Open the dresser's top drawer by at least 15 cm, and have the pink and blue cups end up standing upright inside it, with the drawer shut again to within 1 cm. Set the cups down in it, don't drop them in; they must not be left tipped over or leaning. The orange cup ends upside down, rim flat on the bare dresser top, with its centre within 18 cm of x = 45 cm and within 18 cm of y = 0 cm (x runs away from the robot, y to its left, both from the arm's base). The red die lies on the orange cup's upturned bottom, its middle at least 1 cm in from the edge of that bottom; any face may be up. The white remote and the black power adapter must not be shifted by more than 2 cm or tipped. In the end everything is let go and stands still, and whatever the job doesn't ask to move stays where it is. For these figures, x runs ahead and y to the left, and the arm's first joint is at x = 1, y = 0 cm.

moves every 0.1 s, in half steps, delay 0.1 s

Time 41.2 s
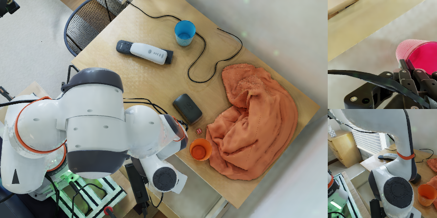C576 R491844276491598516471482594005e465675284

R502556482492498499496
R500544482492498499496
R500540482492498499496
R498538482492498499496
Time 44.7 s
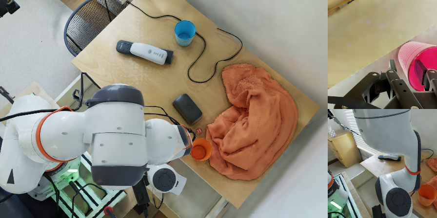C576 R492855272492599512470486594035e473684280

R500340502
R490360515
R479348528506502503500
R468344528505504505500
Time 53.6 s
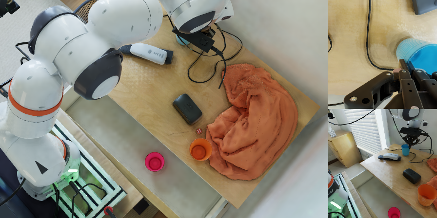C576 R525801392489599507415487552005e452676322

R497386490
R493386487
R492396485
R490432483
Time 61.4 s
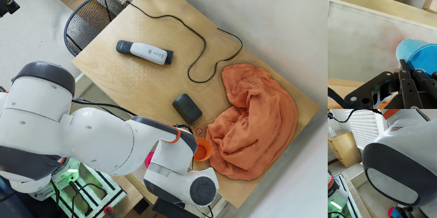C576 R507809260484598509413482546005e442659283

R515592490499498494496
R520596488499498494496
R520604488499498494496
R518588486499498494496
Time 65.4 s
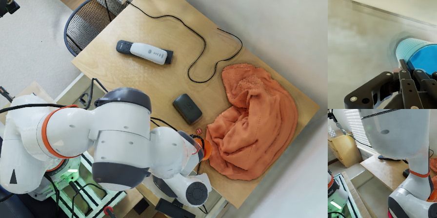C576 R509856259485598509412483545005e477689279

R502508496
R502508496
R502508496
R500508496
R500508496
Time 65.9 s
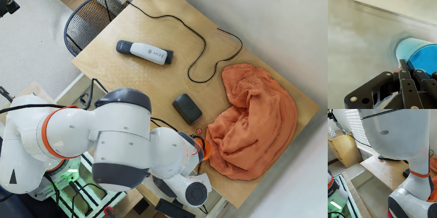C576 R509856259486599509412483545005e477689279

R500508496498500498530
R500508496498500498530
R498508498498500500527
R496504500498500500518
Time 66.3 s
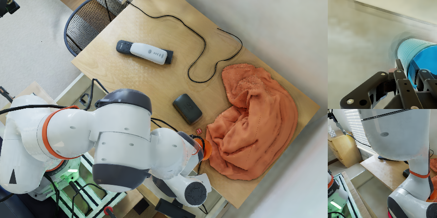C576 R510856259487599508412484545021e477689279

R500500500500500500509
hold
hold
hold
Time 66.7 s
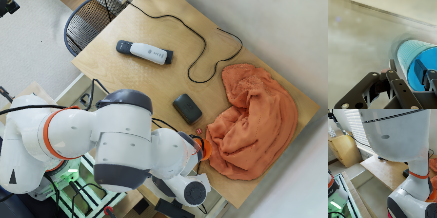C576 R509857259487599508412485545035e477689279

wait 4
R502472498
R504446496
R507418495
R502394498
R492366503
R483346508
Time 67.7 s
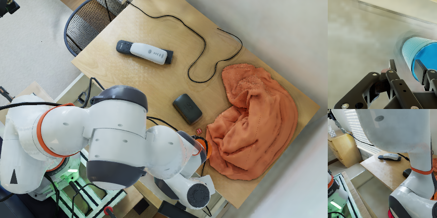C576 R513849257489599508412486545035e473684280

R477352511
R472364515
R468406514
R466442512499502506500
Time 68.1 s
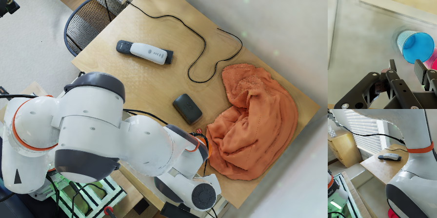C576 R515831256489599508411487544035e462672282

R467472508499502506500
R471486507499502508500
R475492505499502508500
R479490504497502506500
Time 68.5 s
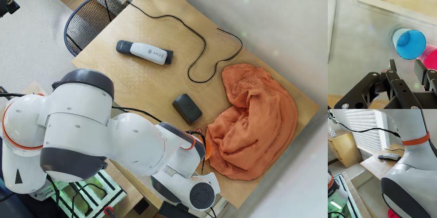C576 R513826257489599509411487544035e458668283

R481490504497502506500
R481490504497502506500
R482490502497502506500
R482490502497502506500
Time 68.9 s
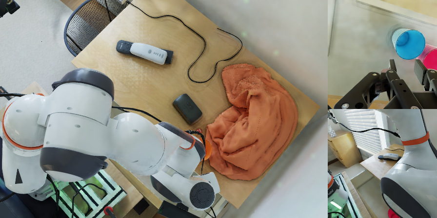C576 R513826257489599509411486544035e458668283

R482490502497502506500
R482490502497502506500
R482490502
R484490502
R485490504
R489490505
R492490503
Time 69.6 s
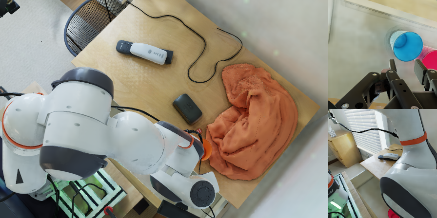C576 R512826257487599507412485544035e458668283

R494490503
R494490501
R494492503
R494492503
R494492503
R496492504
R496492504
R496492504
R496494502
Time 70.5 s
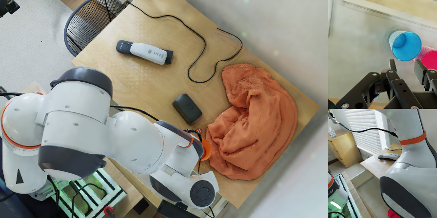C576 R511826257487599507412485544035e457668283

R496494502
R496496502
R496496502
R496496502
R496496502
R498494502
R498496502
R498496502
hold
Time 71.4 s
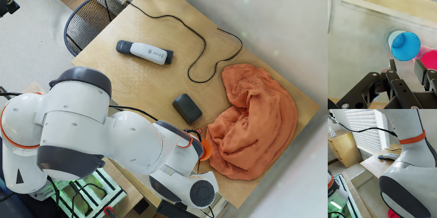C576 R511825258486599507412485545035e457667283

hold
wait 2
R476498483500506498490
R452498464498514498490
R446498459498516496493
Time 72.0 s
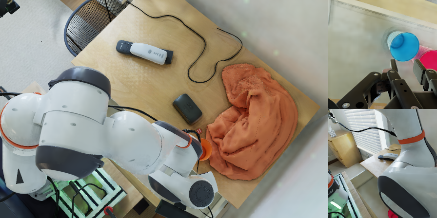C576 R509825257486599508412484546028e456667283

R439498451497518494489
R436498446495520491489
R432498442495522489489
R449498456495518489495
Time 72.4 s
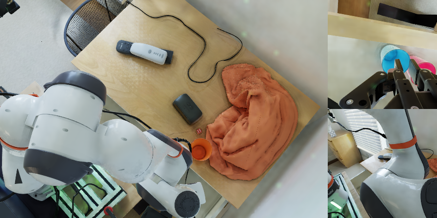C576 R499825250486599508417484553016e453665280

R447498453495518489489
R446500449495518487489
R440500445495518487492
R450522450495514489500
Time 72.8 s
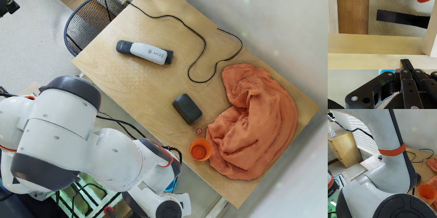C576 R490826244489599507423487562002e450663277

R463540457497510492500
R489554477497504492500
R504566486497500494490
R516558498496498496498
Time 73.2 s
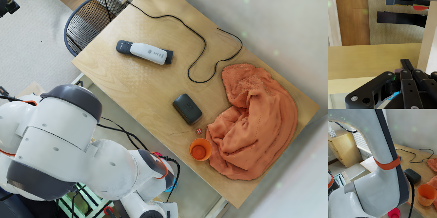C576 R483829240493599509427489567002e450664274

R528544503498496496498
R536530506499498494500
R539520507499498494500
R545518513501498490500
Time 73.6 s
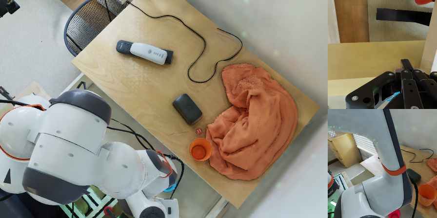C576 R485833243493599510427488567001e454667272

R553516524503498488500
R569516542510498485500
R580516554512498483500
R589516565516498482500
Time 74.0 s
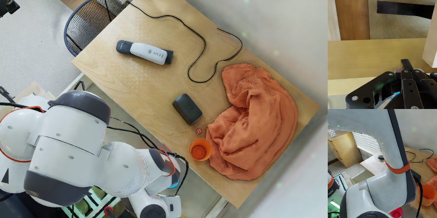C576 R489833248497599513426489567001e454667271

R594518572518498482500
R582516556516498486500
R584518556518498484500
R583518560520498484500
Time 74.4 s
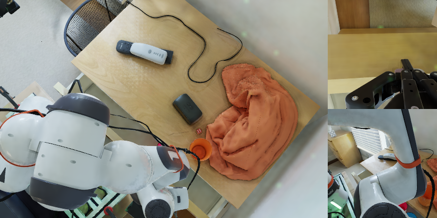C576 R498834257503598519425489565001e455668270

R571518551518500486500
R572518553520500486500
R571518551518500486500
R567516550518500486500
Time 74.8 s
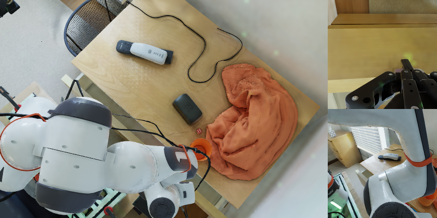C576 R505834264508596526424489564000e457669268

R558516539515500490500
R552516536511500491500
R549516532509500493500
R545516529507500495500
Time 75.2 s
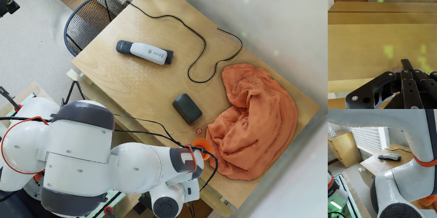C576 R510834269511594531424488564000e458671267

R537514525507500495500
R538514523504500496500
R535514524504502496500
R537514527
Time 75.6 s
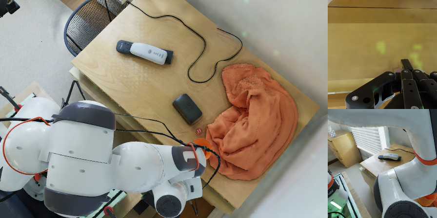C576 R512834271512594532423488563000e459671267

R539514529
R537514529
R535514524
R530514520
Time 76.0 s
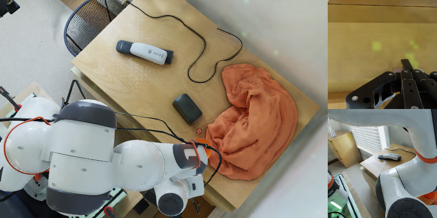C576 R514834273512594532423488562000e460672267

R528514517
R525514513
R525514513
R525514513
R525514513
R525514513
R525514513
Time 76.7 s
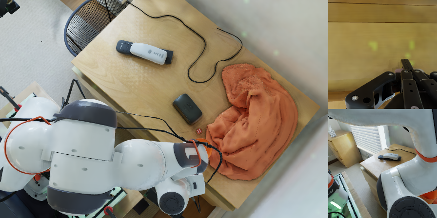C576 R514834273512594532422488562000e460672268

R523514513
R519512510
R515510508
R509508505
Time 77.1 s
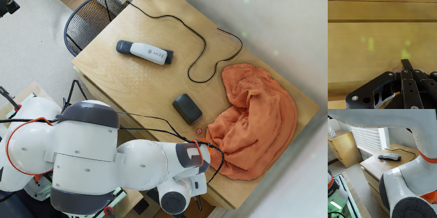C576 R516835275513593533423488563000e461673267

R506508503
R506508503
R506506503
R504506502
R504506502
R504506502
R504506502
R504506502
R504506502
R504506500
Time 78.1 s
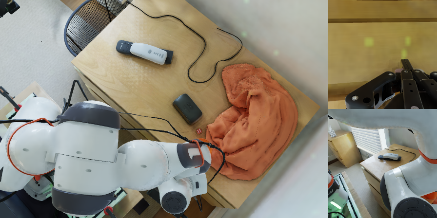C576 R517835275513593534424488564000e462673267

R502506500
R500504498
hold
hold
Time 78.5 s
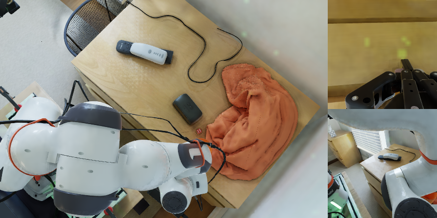C576 R517836275513593534424487564000e462674267

hold
R480474482
R460448465
R434412482
R405378503
R402350529502502496514
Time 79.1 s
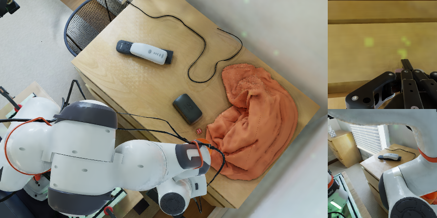C576 R516832274514593533424489564000e458671268

R416376528502504496512
R425368537503510492509
R458380531508522485523
R487384527511532477522
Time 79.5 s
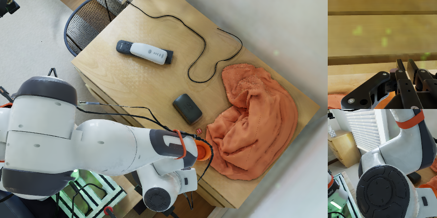C576 R509816278519592534425491566013e442659276

R514390516514538469540
R529398509514538465539
R537406506516536464540
R542412505516536464540
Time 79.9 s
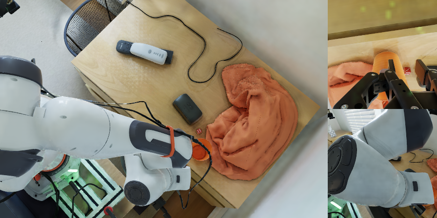C576 R515801281539586534439497579043e428654283

R528446503511526473540
R514476502506514483533
R504498500503506490524
R502510498503504494515
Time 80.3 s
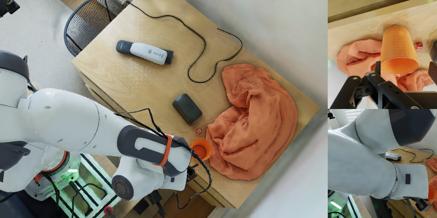C576 R521794283554578532450500587078e424653285

R502516498502502496506
R504520498
R504520498502500496500
R502518496
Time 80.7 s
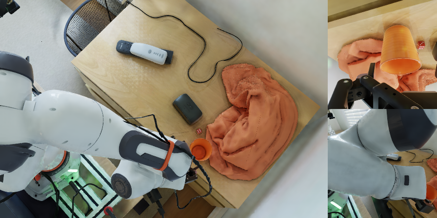C576 R522795283556576531452500587089e426654285

R499512494
R497508492
R495502491
R495500489
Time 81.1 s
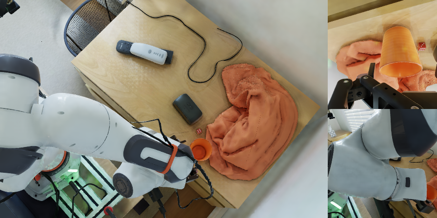C576 R523797284557576532452500587089e428654284

R493500489
R493500489
R493500489
R493500489
R493500489
R493500491
R493500493
R490502497
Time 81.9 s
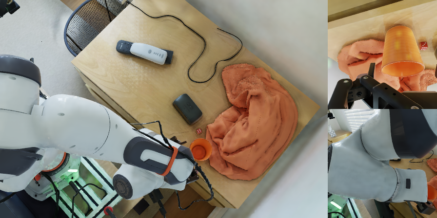C576 R523797283557575532452500588089e429654283

R490502499
R490502499
R501516508
R512530518
R523544525
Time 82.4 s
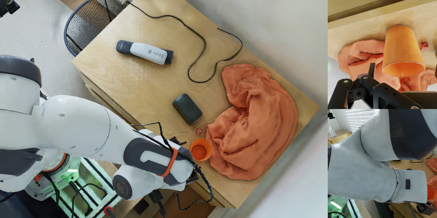C576 R523798283558575532452500588089e430655283

R535556528
R537558527
R538556523
R532550518
